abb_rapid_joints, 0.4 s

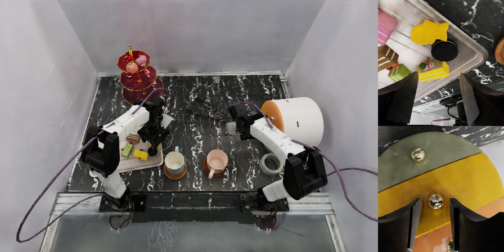R joints 25 83 60 -54 36 -70, 296 -312 144, 41 -46 -79, 91 11 40, 40. L joints -24 100 74 -64 1 15, 254 197 71, -1 1 -100, -64 -76 0, 59. Camera -168 -4 953, 51 2 -86, 0 -100 -2
T_ROB_R: MoveAbsJ [24.9,82.8,60.0,-53.9,35.7,-70.3], vmax, fine, tool0;
T_ROB_R: g_MoveTo 39.9;
T_ROB_L: MoveAbsJ [-23.9,100.5,74.0,-64.4,0.6,15.5], vmax, fine, tool0;
T_ROB_L: g_MoveTo 58.8;

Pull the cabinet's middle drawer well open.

T_ROB_R: g_MoveTo 0.0;
T_ROB_L: MoveAbsJ [-23.7,99.0,72.7,-62.8,0.9,15.7], vmax, fine, tool0;
T_ROB_L: g_MoveTo 59.2;
